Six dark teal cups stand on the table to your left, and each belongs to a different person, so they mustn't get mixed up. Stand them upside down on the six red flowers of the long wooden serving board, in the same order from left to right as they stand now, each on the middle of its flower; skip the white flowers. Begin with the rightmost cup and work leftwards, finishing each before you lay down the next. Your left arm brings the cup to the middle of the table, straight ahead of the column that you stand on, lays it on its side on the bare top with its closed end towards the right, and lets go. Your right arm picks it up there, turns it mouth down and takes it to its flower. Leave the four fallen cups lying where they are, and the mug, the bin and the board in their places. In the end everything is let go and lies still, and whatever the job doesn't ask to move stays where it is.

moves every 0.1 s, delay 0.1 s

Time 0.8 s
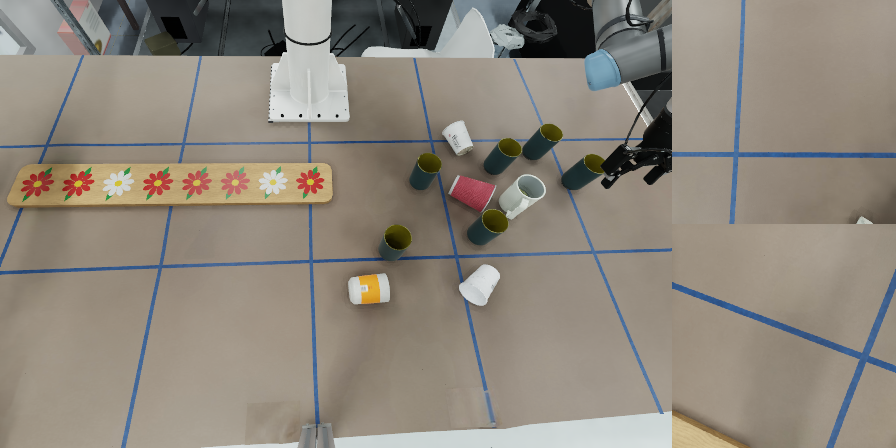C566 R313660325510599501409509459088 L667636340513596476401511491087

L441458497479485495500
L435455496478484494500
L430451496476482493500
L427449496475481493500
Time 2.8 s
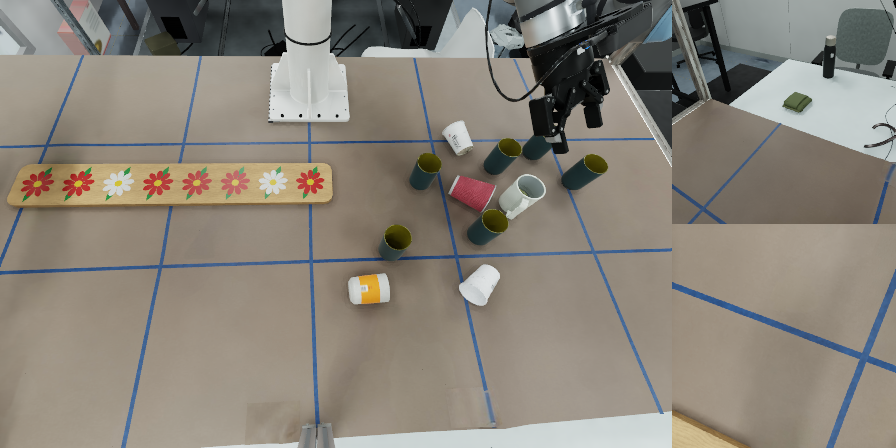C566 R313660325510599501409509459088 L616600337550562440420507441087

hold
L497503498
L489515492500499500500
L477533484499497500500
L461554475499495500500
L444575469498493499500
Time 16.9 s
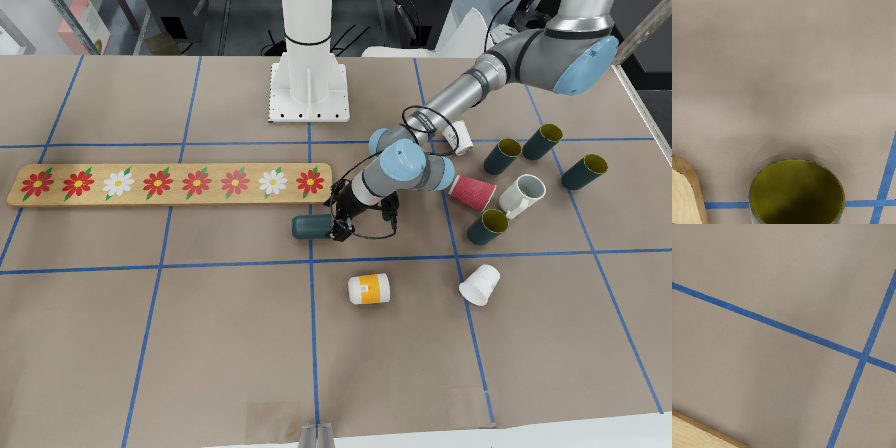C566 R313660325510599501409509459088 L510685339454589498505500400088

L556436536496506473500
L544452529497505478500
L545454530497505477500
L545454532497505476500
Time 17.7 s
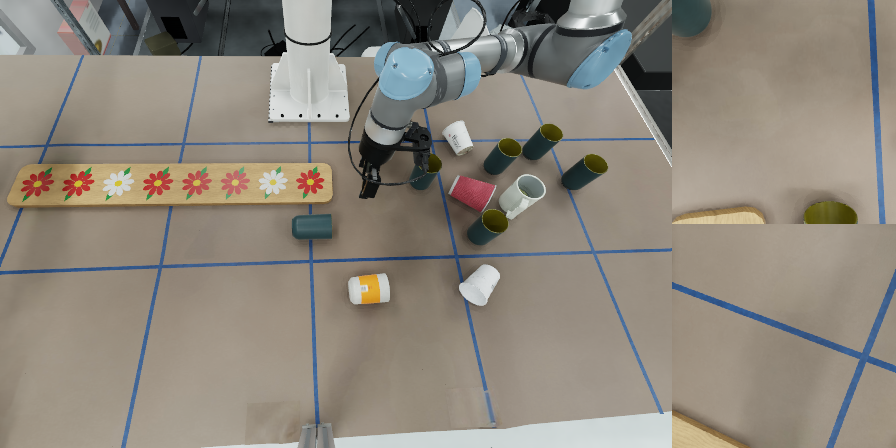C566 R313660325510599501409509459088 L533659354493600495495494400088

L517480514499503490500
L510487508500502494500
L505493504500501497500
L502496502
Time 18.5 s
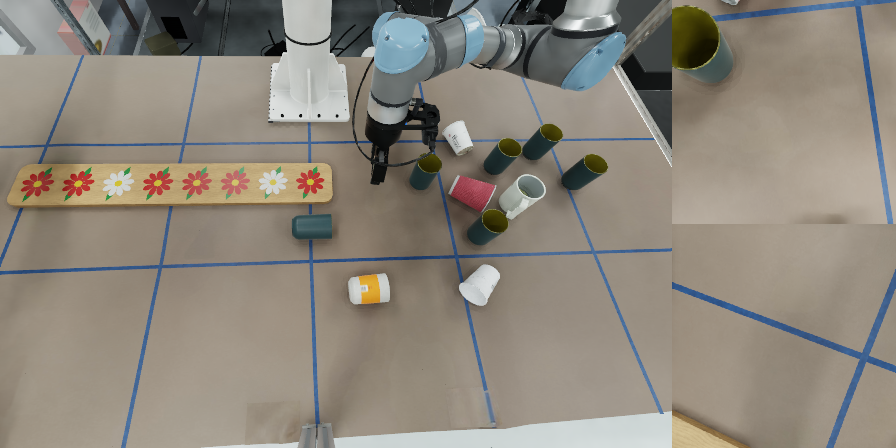C566 R313660325510599501409509459088 L537654358502600495492495400087

R506501496499498500500
R524506484498493500500
R554512468496484500500
R593521451493474499500
R636530441490465497500
R618525452491470497500
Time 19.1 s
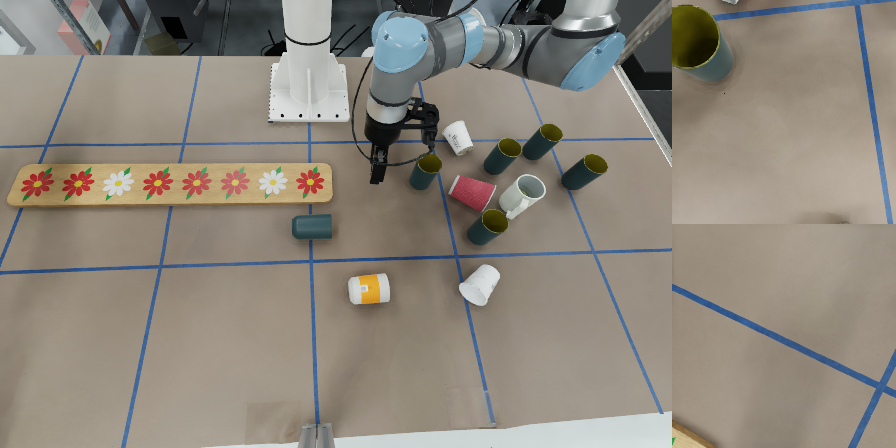C566 R328663316510599498416508446088 L537654358502600494492495400087

R652531454489464495500
R617523470492473495500
R656529475490467492500
R623522484493475493500
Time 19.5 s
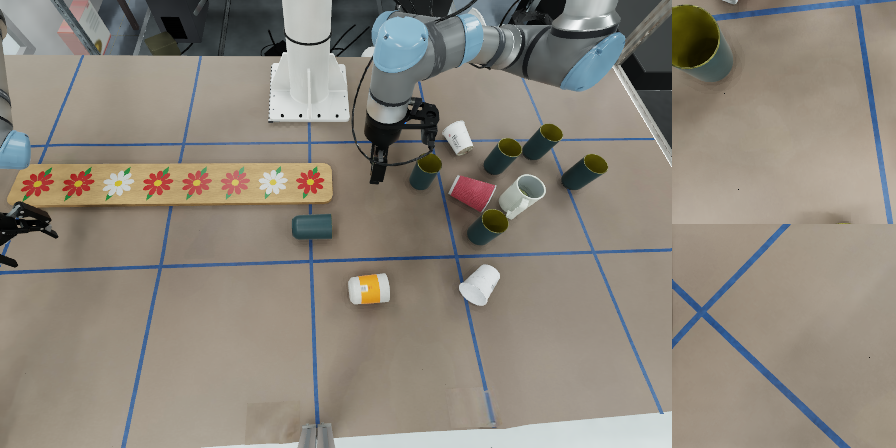C566 R356669307514599494432506427088 L537654358502600494492495400087

R667528494491468489500
R631521499493475491500
R673524514491468487500
R635518515493476489500
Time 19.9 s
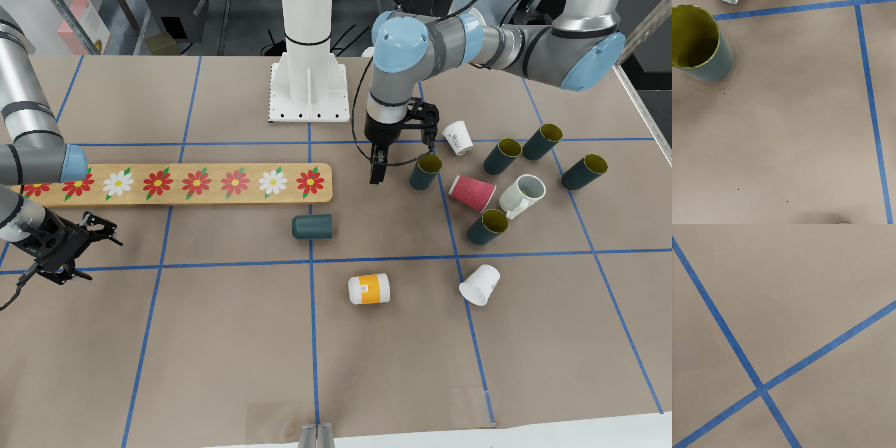C566 R391675304523597492452504413088 L537654358502600494492495400087

R601513513495482491500
R633513529494478487500
R603509525496483490500
R645509545495476485500
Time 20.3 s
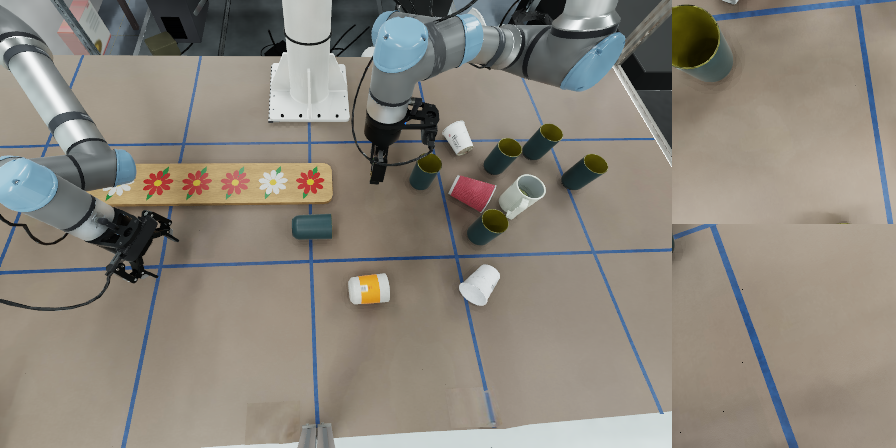C566 R421679308534594492470503405088 L537654358502600495492495400087

R615506538496481488500
R640504555496478484500
R606502545497483487500
R617499556497482485500
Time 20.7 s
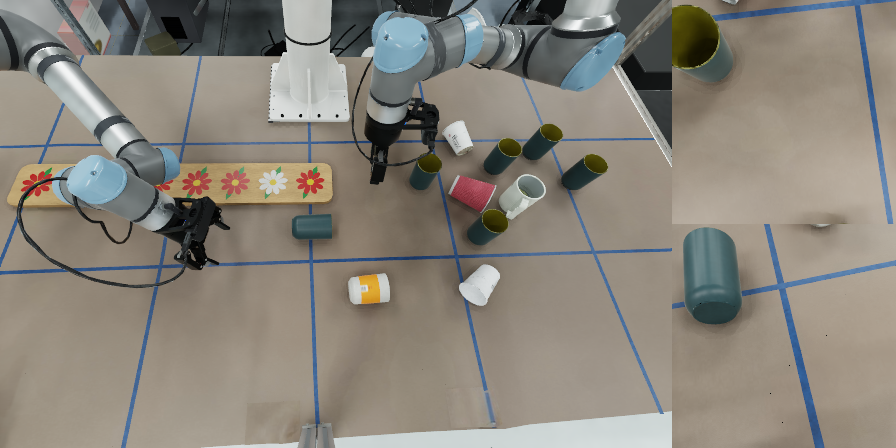C566 R452681318545589496487502401088 L537654358502600495492495400087

R612497559497483485500
R596496554498485487500
R570496540499489490500
R543497526499493494500
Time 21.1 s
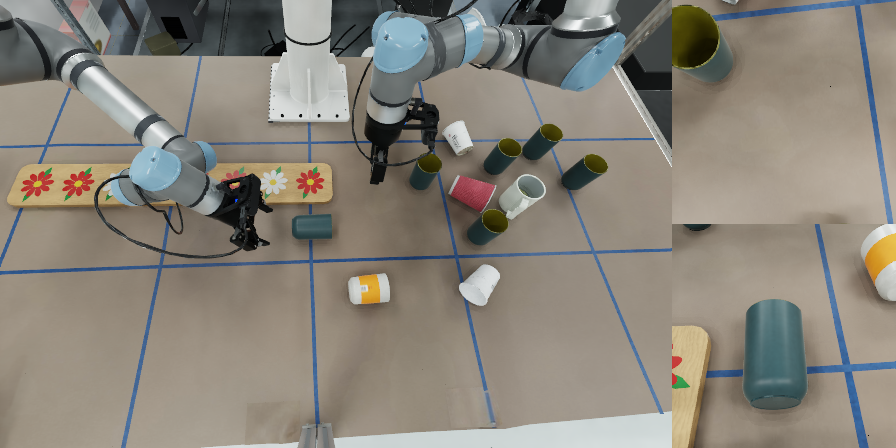C566 R478681331555583501501501400088 L537654358502600495492495400087

R523498514500497496500
R511499507
R506499503
R503499501
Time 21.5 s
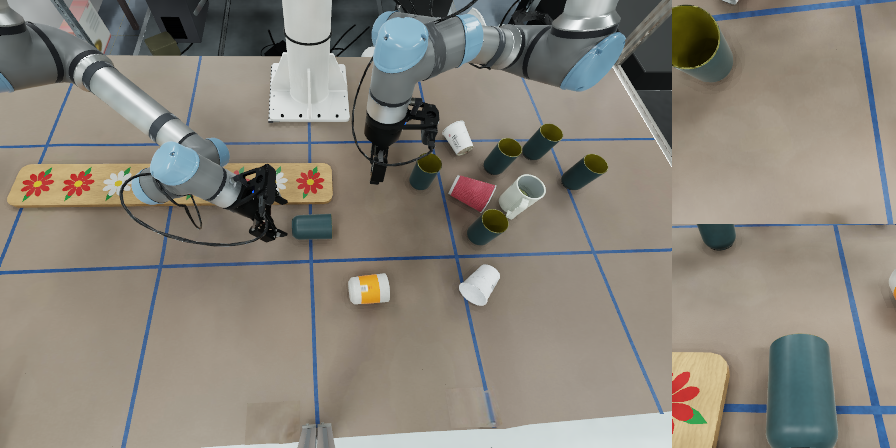C566 R485680336558581503505500400088 L537654358502600495492495400087

R502500500
R502500500
hold
R505504500
R508508499
R511512498
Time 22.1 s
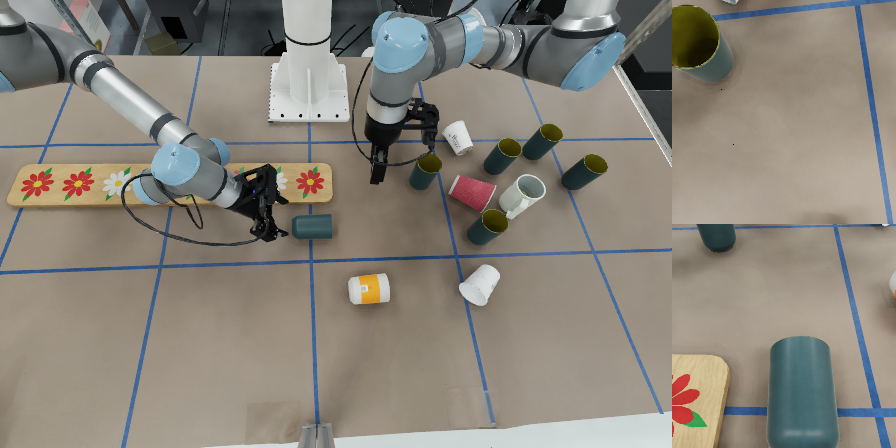C566 R486681336559581503505500400088 L537654358502600495492495400087

R512515498
R513516498
R514517498
R514517498
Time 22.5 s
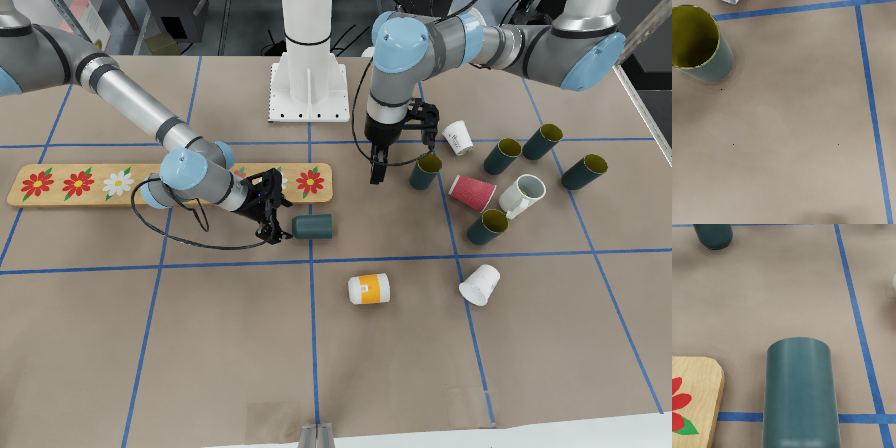C566 R489684336559581503505500400088 L537654358502600495492495400087

R514518499
R514518500
R514518500
R514518500
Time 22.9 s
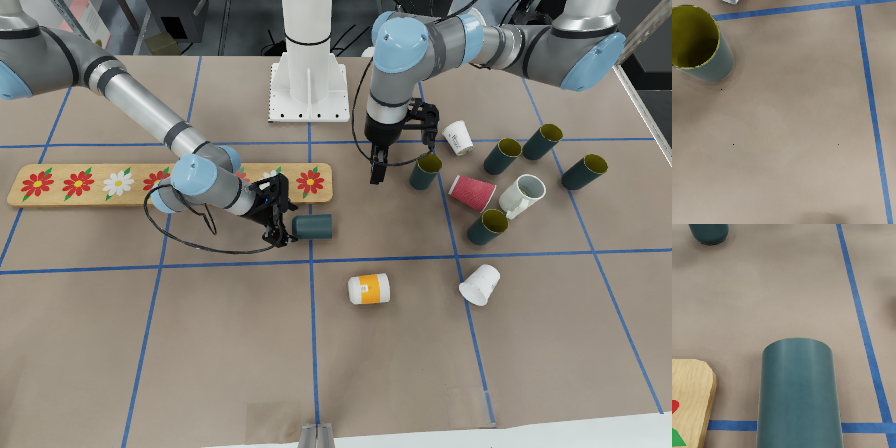C566 R492688336559581503505500400088 L537654358502600495492495400087

R514518500
R514518501
R514518501
R512516501
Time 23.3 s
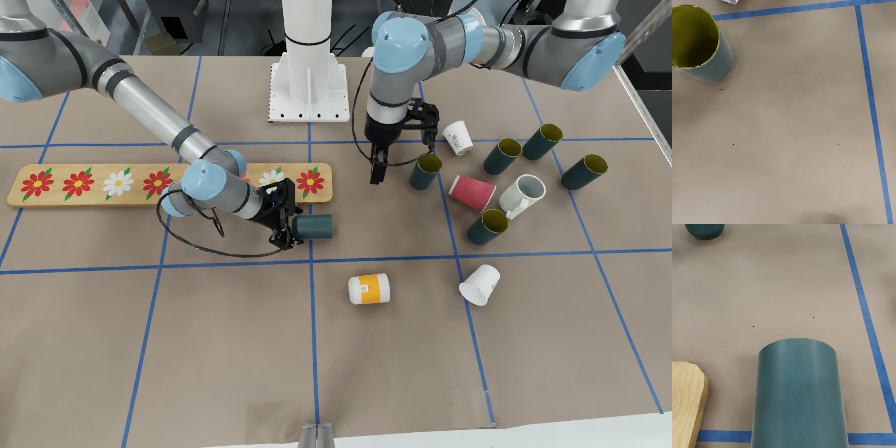C566 R495693336559581503505500400088 L537654358502600495492495400087

R511513501
R507509500500501500460
R505505500500501500460
R503502500500500500460
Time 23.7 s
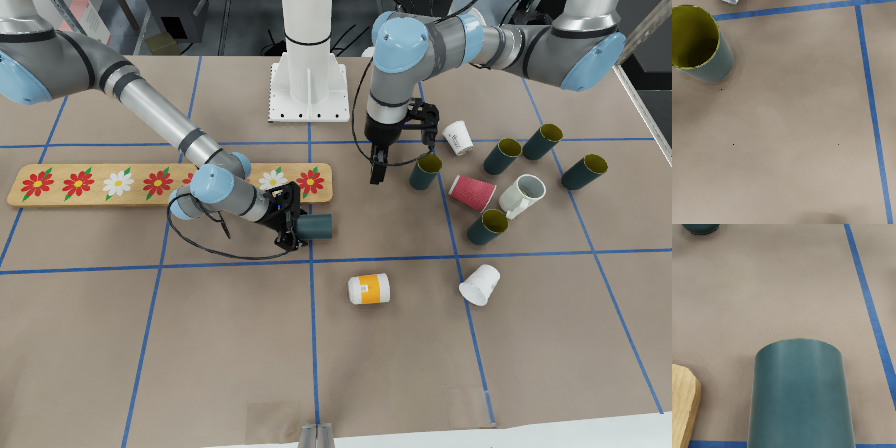C566 R497696336559581503505500400088 L537654358502600495492495400087

R502501500
R501500500500500500460
R501500500500500500460
R501500500500500500460
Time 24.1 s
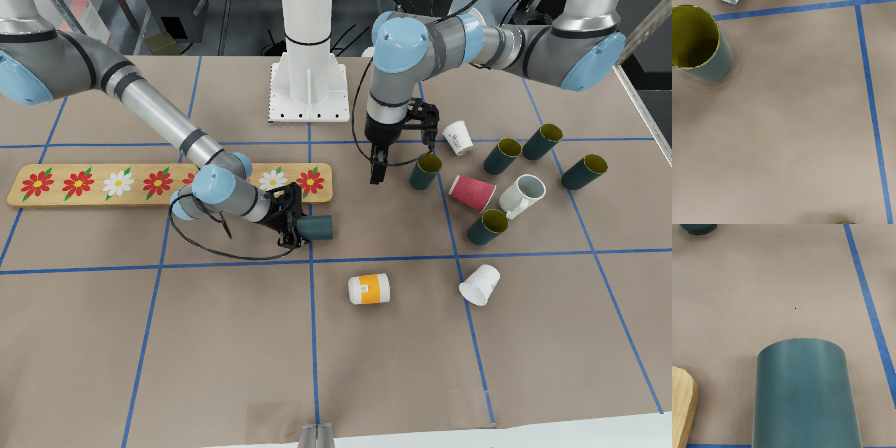C566 R498697336559581503505500400068 L537654358502600495492495400087

R501500500500500500460
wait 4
R497489501500500502490
R495477501499500503490
R478461504499500509490
